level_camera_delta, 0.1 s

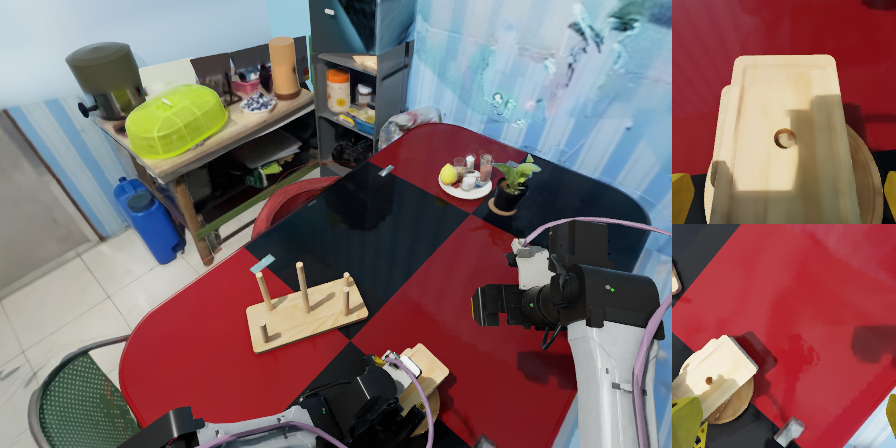R 287 552 315, -1 89 46, 100 2 -3, 94. L 106 753 261, 63 59 50, 63 -2 -77, 94. Camera 852, -2 72 69, 100 3 0

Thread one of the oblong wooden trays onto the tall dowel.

L500500500500500500500
